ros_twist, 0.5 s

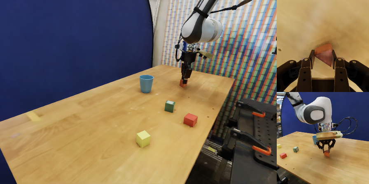R 499 -176 47, 1 0 -100, 57 -82 0, 37. Camera 230 592 327, 56 -71 -42, -78 -63 3

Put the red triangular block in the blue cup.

twist: {linear: {x: 0.113, y: 0.152, z: 0.118}, angular: {x: 0.00, y: 0.00, z: -0.52}}
gripper: {position: 0.000}
